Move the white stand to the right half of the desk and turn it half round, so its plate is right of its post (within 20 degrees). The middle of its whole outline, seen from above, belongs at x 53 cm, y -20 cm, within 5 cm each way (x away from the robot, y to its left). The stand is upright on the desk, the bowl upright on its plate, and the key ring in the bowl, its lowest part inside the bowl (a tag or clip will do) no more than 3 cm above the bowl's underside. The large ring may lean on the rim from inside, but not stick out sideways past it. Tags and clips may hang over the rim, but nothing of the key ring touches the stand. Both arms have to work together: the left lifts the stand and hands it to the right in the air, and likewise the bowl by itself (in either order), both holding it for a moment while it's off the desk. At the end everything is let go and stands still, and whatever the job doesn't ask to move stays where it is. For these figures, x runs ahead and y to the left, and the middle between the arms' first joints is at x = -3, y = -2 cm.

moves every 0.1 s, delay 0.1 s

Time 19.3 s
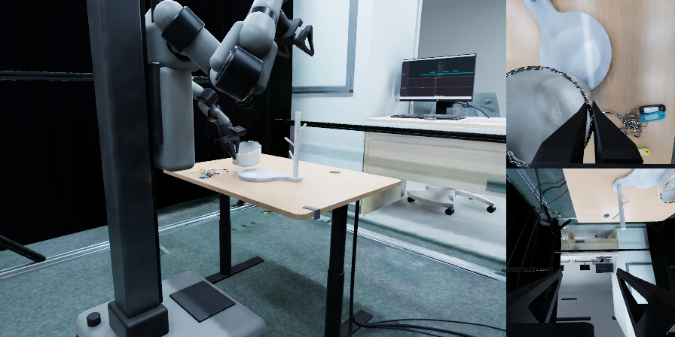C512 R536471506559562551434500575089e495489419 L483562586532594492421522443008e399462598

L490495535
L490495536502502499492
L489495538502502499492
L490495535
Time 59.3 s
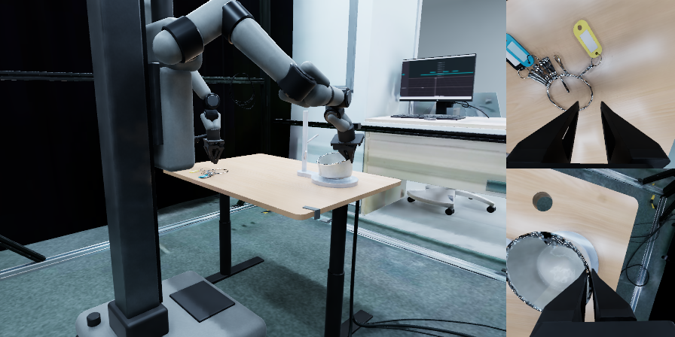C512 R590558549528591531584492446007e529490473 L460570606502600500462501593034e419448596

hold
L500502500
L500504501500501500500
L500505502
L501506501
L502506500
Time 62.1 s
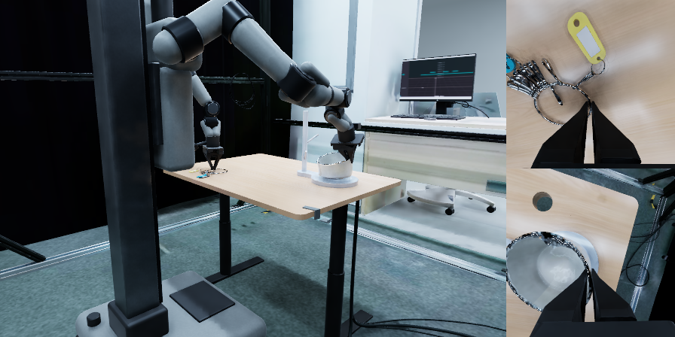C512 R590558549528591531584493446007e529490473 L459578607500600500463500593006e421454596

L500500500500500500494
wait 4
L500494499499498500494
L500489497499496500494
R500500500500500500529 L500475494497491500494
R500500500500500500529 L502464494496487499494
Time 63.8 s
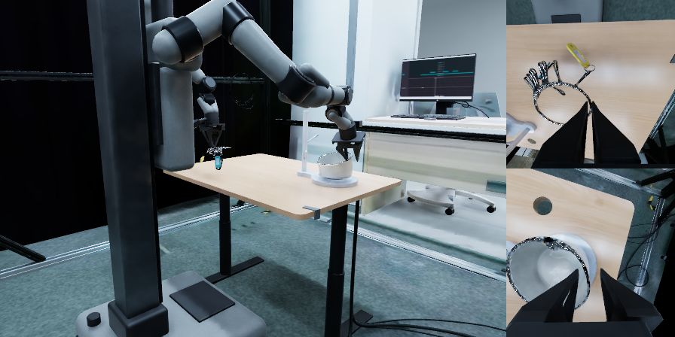C512 R591557549529590532584493446035e529491473 L462550598506599488431513572006e409437592

R495492496 L523486482496487500494
R498488495 L528487480496488499494
R502485488500500498500 L529489481497490498494
R502481484 L530492479496489498494
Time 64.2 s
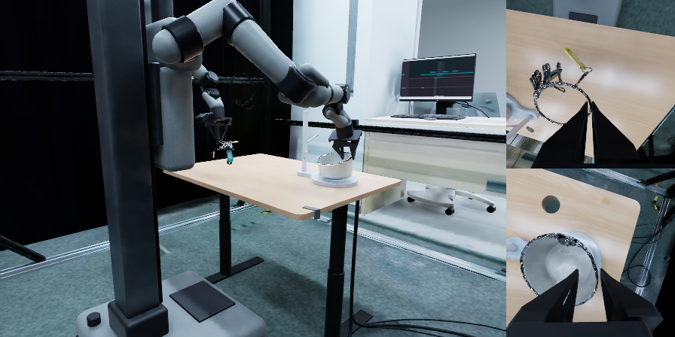C512 R588554549526590534585495448035e529491471 L470546591509598484420517558006e409436592

R501480483499499499500e499500482 L533492477496489499494
R503488487e499502490 L521495486497493500494
R504490485501497499500 L519496483497494500494
R506489478502494500500 L524496480496490500494
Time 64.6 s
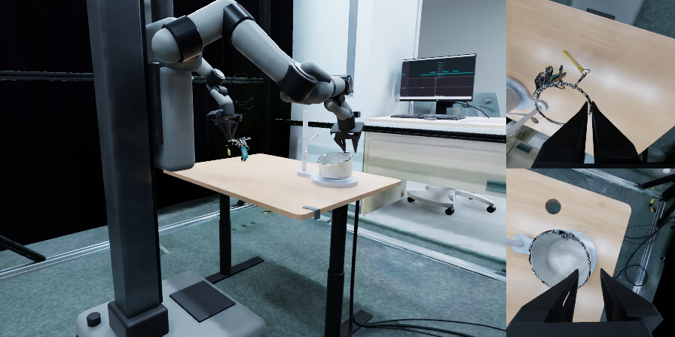C512 R587548545525590535586495450035e529489465 L480544585512598482414520548006e412436592

R511485471501493499500 L531493475495488499494
R514485468501491498500 L533492474495489499494e510508504
R514486469503488498500 L530494475495489499494e510509504
R518485465502488498500 L529495475495489500494
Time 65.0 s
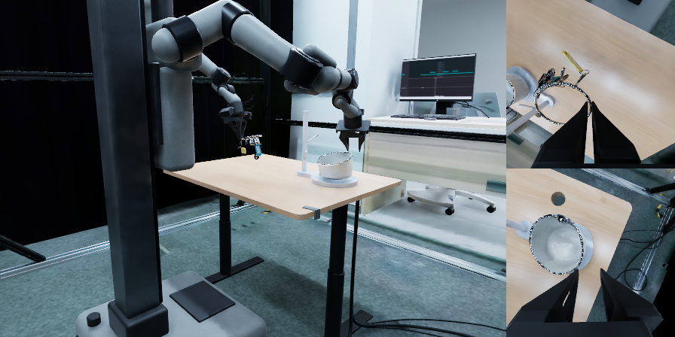C512 R590544535518589542593499462035e530481455 L493541577518596479408524532006e416438593

R513490476500493498500 L516498482497494501494
R511492478501493499500 L519496482497494500494
R510490478503489500500 L524495480496490500494
R517488464502489498500 L531493476495488499494
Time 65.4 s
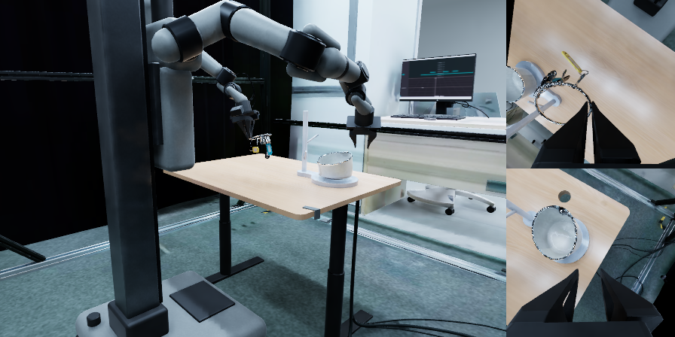C512 R593540527511587548597501476035e529473447 L502540572521595478405526519006e420440594

R517491464501491498500 L531492471494490499494
R514493468501491499500 L529494473495489500494
R513493472501491499500 L530494473495489499494
R510495481500495499500 L518496480496494499494
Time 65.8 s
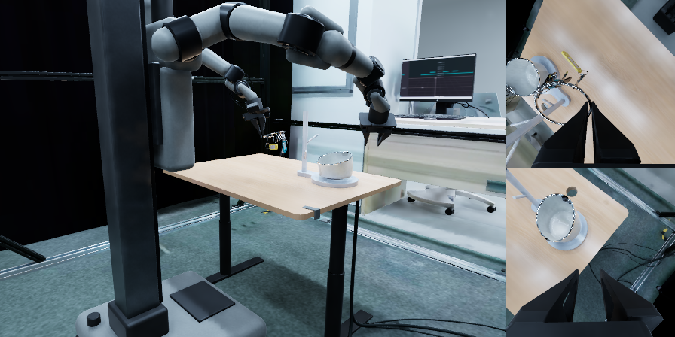C512 R597537516505585553599501490035e527467442 L513537563526594477404527502006e427443594

R507497487499498499500 L519496481496494499495
R505497492500497499500 L525494480496490500494
R506496490500497499500 L533491474495489498495e522517498
R507497490 L521495480496494498495e513513500
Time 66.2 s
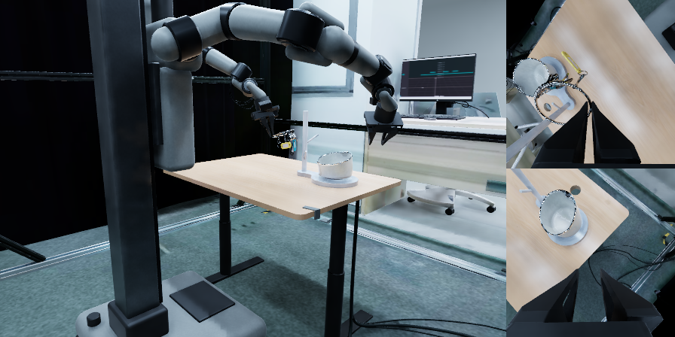C512 R599536513502584554600502494035e527466441 L523535556530592476405529490006e434447593

R505498494e499504497 L517499483496493500495
R503498498 L523497481495490500495
R501501498 L531493475495489499495
L535492477494488498495
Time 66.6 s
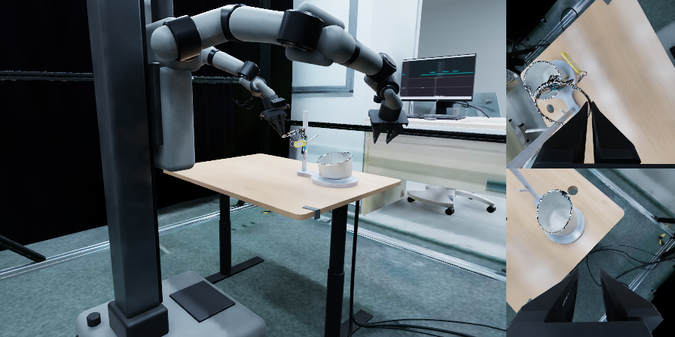C512 R600535512504584554600500493035e526466440 L532534549534591475407528477006e441452592

L536495483494485498495
L526499489495488499495
L526499493494488499495
L533499500493484499495
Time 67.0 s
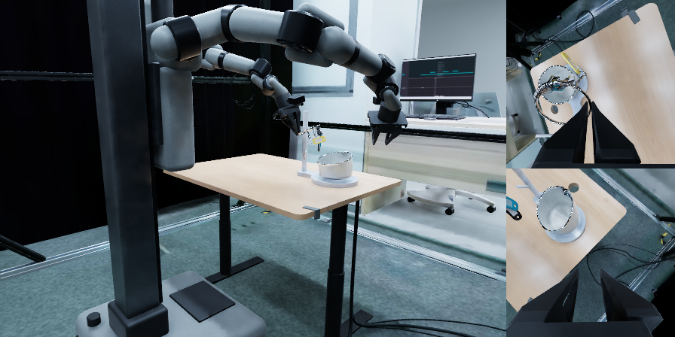C512 R600536511503585553600500494035e526466440 L544532545540588476413528459006e449458589

L524499501496488499495
L520501497495490500495
L523499499494488499495
L526499502495487499495
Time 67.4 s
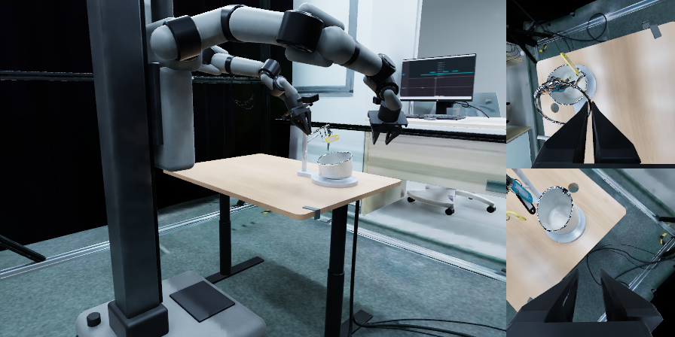C512 R600536511503585553600500494035e526466440 L554532548546586478423527442006e454463586

L513500498497494500495
L510500496497495500495
L512499499497494499495e506511495
L514499500497493499495
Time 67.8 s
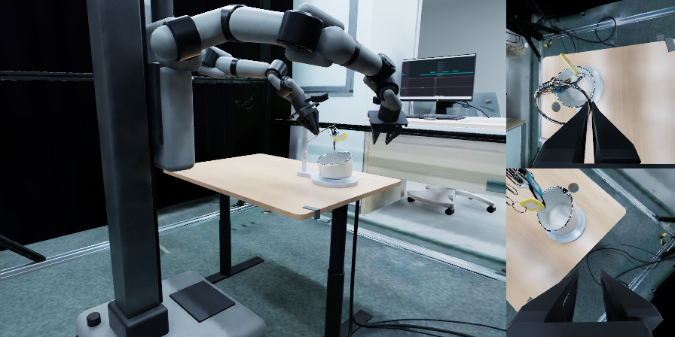C512 R600536511503585553600500494035e526466440 L560532548548585479429524434006e458467583

L510500499498495499495
L509500500499496499495
L508498500499497499495
L507498500499497500495
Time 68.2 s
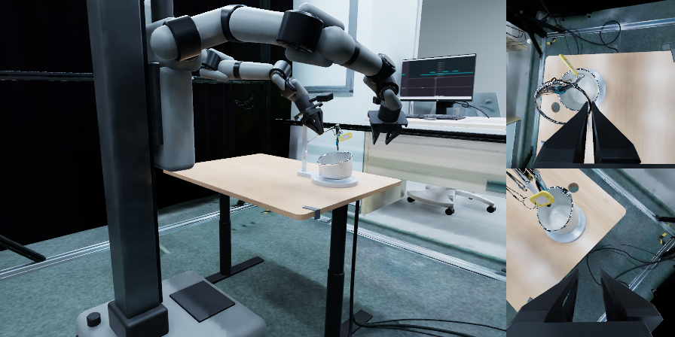C512 R600536511503585553600500494035e526466440 L563532548550584480432523430006e460470581

L507498500499497500495
L507498500499497499495
L506499500499497499495
L504500500
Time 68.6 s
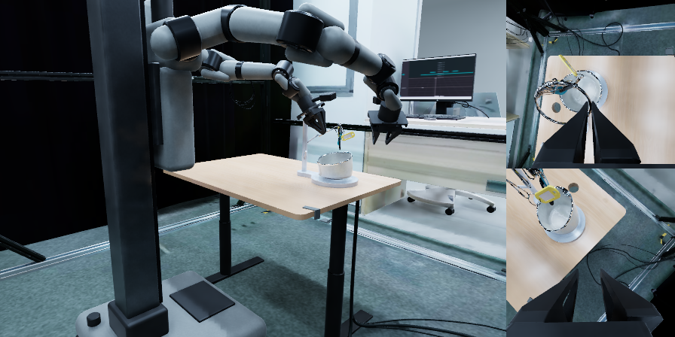C512 R600536511503585553600500494035e526466440 L565532549551584481435523428006e461470580

L502499500
L501498499
L501498499
L502498500
L502498500
L501499499
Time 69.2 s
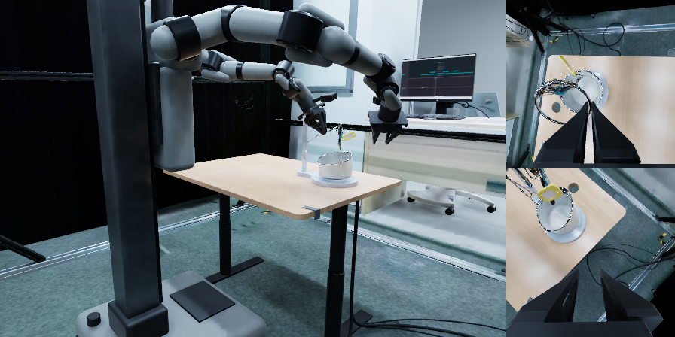C512 R600536511503585553600500494035e526466440 L566532549551584481436523427006e462471580

hold
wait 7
L500503500
L500507500
L500516499
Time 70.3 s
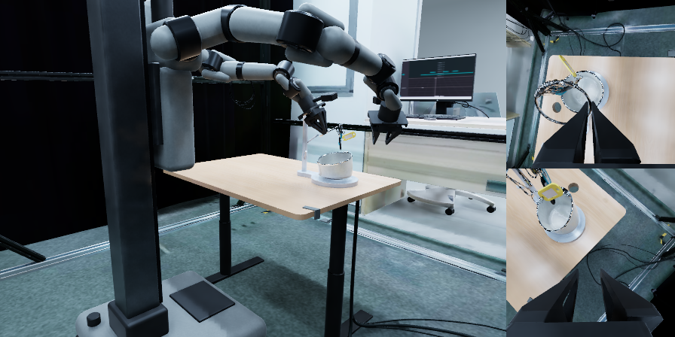C512 R600536511503585553600500494035e526466440 L566533549551584482436523426006e462472579

L501523498
L501530498
L500535496
L502533495
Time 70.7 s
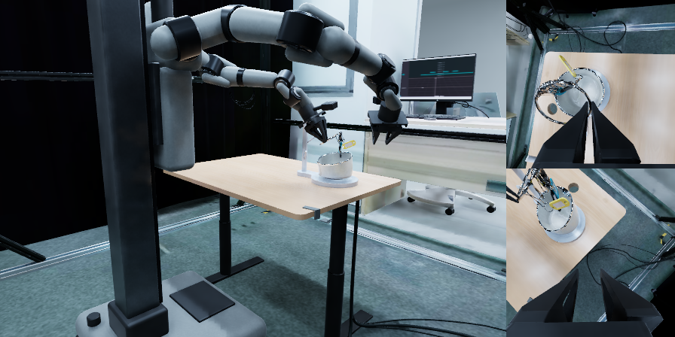C512 R600536511503585553600500494035e526466440 L566543550551584482437522426005e463476577

L503528495499501500495
L503517495
L503514495
L503515496498501501495
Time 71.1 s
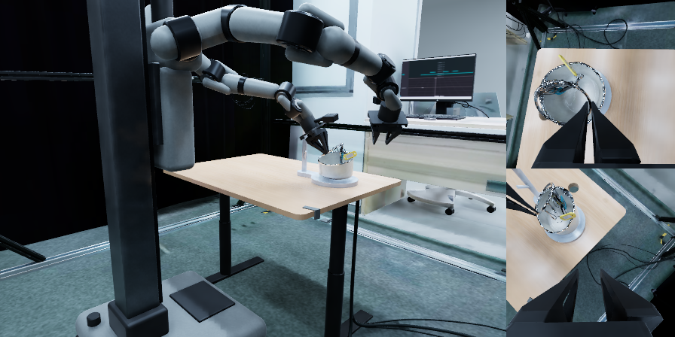C512 R600536511503585553600500494035e526466440 L568551549552583481437523426005e464480574

L502516496
L500512496
L501509495
L503506495
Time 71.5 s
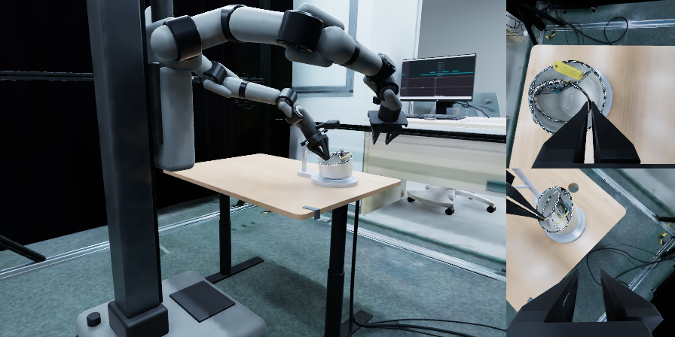C512 R600536511503585553600500494035e526466440 L569555549552584481437522426005e466482571

L502507495
L500508494498502502495
L498509495497502502495
L498509495498501502495
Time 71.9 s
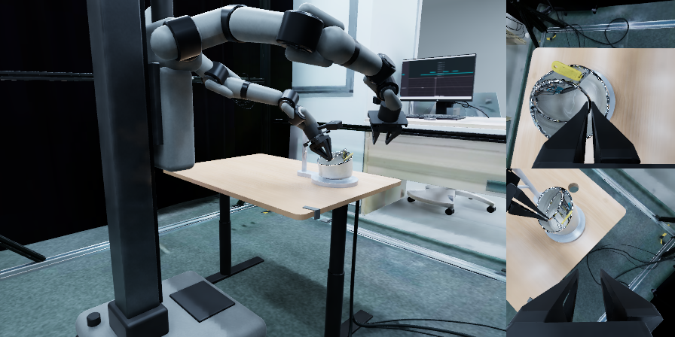C512 R600536511503585553600500494035e526466440 L572556548552583480437522426005e467482569

L498509495
L498507496
L498504497
L498502498
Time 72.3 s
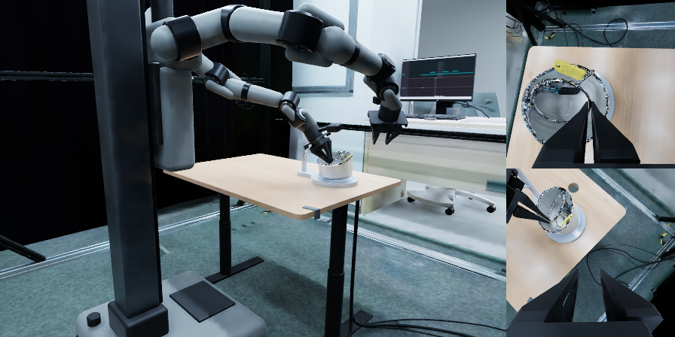C512 R600536511503585553600500494035e526466440 L571558548551583480437521425005e468483568

L499501497
L499501497
L500501497
L500501498
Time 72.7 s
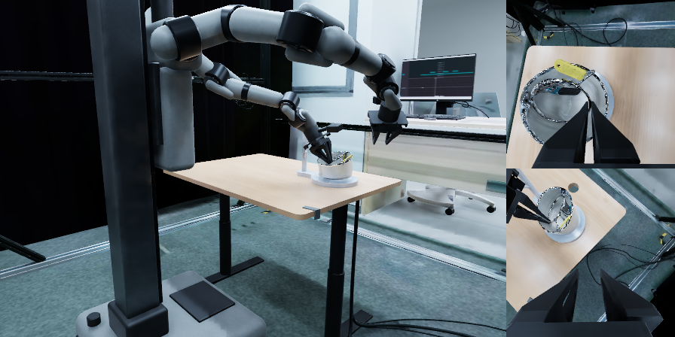C512 R600536511503585553600500494035e526466440 L571558548551584479437520425005e468483568

hold
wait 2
L500500500499500500514
L500500500499500500511
L499500500500500500509
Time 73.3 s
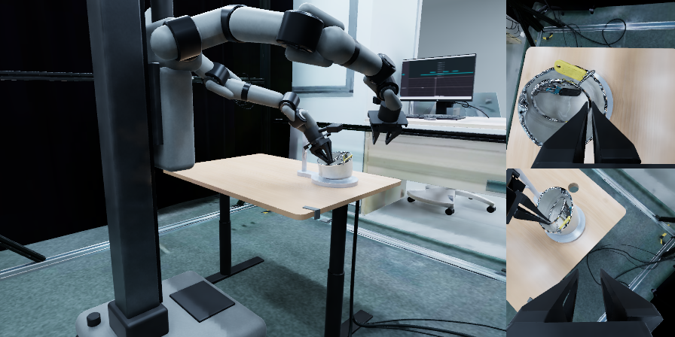C512 R600536511503585553600500494035e526466440 L571558547551583479436520426014e468483568

hold
hold
hold
L499498501
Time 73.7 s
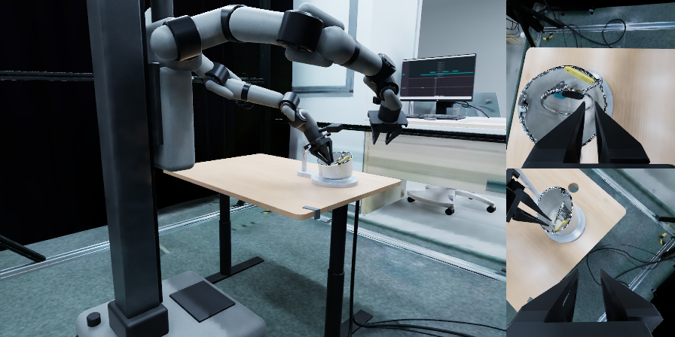C512 R600536511503585553600500494035e526466440 L571558547551583479436520426014e467483569

L497495501
L493487505
L489481508
L489468512
